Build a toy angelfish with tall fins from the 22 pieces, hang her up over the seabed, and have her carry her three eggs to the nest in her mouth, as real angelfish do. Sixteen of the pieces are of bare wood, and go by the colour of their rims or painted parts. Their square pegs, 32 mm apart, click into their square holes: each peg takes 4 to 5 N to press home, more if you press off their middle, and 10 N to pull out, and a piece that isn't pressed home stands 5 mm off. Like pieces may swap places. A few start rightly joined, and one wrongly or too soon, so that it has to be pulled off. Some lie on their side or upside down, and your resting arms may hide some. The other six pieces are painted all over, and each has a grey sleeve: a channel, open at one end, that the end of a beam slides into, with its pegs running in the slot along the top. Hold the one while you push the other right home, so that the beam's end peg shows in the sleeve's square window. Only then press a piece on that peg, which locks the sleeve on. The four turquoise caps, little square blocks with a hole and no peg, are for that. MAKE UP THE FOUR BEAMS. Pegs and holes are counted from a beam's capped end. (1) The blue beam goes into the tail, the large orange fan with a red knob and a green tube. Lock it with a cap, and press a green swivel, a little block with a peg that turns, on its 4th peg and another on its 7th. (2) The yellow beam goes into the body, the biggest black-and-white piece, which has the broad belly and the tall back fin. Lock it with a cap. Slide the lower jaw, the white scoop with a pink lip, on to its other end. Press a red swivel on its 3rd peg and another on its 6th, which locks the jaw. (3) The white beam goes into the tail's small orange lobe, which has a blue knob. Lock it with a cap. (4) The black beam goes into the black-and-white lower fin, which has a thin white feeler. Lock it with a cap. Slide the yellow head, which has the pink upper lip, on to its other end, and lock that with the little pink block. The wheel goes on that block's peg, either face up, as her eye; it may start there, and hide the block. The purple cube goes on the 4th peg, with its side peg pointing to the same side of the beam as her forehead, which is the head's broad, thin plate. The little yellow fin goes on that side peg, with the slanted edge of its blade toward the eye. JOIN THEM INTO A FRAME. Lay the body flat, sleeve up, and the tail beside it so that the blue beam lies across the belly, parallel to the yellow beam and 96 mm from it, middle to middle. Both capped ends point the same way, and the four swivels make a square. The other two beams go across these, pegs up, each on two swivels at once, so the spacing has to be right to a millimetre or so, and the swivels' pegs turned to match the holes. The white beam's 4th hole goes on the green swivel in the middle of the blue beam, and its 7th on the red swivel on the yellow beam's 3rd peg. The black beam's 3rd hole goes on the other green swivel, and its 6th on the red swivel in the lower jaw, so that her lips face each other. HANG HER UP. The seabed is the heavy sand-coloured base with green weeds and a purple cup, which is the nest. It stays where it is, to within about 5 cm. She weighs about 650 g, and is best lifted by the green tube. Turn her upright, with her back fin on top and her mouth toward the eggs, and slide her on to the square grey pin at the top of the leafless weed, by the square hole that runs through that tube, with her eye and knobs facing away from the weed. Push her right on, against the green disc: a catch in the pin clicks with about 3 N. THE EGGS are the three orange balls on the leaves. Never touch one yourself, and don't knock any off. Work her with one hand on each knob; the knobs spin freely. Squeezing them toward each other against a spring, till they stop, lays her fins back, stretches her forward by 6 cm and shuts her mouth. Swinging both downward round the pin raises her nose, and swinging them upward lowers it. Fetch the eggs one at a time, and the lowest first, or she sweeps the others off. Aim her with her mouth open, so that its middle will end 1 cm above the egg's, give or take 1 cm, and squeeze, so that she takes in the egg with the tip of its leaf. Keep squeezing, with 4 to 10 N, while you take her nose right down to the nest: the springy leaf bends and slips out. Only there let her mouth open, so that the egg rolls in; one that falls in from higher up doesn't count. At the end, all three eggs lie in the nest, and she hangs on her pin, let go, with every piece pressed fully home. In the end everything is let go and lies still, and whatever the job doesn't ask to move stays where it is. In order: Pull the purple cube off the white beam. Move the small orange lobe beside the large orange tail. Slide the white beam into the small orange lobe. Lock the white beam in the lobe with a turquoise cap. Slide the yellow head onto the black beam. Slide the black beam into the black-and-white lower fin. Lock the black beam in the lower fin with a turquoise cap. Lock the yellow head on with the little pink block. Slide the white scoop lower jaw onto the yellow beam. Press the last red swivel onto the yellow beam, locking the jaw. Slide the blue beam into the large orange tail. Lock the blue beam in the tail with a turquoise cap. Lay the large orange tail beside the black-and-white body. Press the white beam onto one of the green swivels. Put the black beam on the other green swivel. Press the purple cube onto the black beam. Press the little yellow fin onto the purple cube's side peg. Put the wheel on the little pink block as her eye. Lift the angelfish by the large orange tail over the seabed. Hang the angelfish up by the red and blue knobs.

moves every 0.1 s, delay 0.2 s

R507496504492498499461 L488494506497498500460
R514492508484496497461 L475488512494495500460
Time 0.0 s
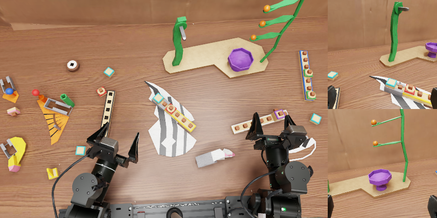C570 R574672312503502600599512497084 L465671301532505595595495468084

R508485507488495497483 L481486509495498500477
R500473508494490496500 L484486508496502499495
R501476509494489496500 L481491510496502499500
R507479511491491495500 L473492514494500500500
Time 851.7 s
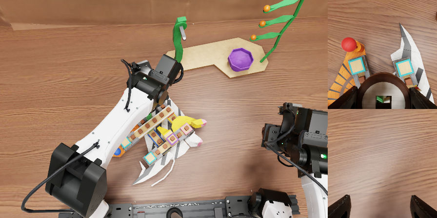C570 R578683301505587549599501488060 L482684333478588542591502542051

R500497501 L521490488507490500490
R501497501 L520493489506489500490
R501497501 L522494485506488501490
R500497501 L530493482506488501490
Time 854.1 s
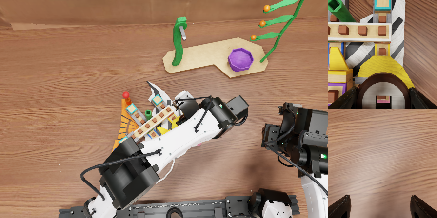C570 R578683301505587549599501488060 L512692314468587537576500566051

R500497501 L496503499504500503490
R500497501 L496503499503500503490
R501497501 L496502499503500503490
R501497501 L496502499503500503490
R500497501 L496501499504500503490
R500497501 L496501499504500503490
R501497501 L496501499503500503490
R500497501 L496501499503500503490
R500497501 L496501500504500503490
R501497501 L497501500504500502490
R501497501 L498505498503500502490
R500497501 L499508496503501502490
R500497501 L499510494502501502490
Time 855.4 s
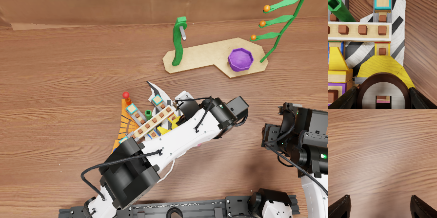C570 R578683301505587549599501488060 L513693314468587537576499566051

R501497501 L498508494502501502490
R501497501 L499508494
R500497501 L499508494
R500497501 L500509493501500501490
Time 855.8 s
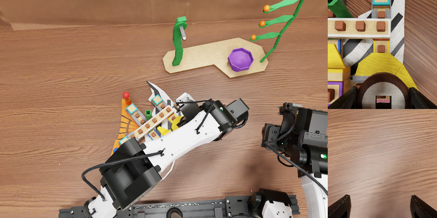C570 R578683301505587549599501488060 L513695313469587538576499565051

R501497501 L499510493
R500497501 L498509494
R500497501 L498507494
R501497501 L498505495
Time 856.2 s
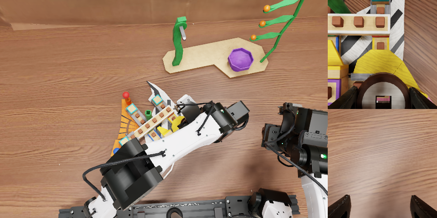C570 R578683301505587549599501488060 L514696313469587538576499565051

R501497501 L498504496
R500497501 L497504496
R500497501 L497504496
R501497501 L497504496
R500497501 L498504496
R500497501 L497504496
R501497501 L498502497
R501497501 L498502498
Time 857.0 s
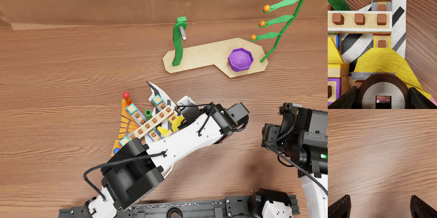C570 R578683301505587549599501488060 L514697312469587537576499565051

R500497501 L498501498
R500497501 L498501498
R500497501 L498501498
R500497501 L498501498
R501497501 L498501499
R501497501 L498501499
R500497501 L498501499
R500497501 L498501498
R500497501 L498501498
R501497501 L498503499501500501490
R500497501 L497505501500499500490
R500497501 L497505500
R501497501 L496505499
R501497501 L496504499
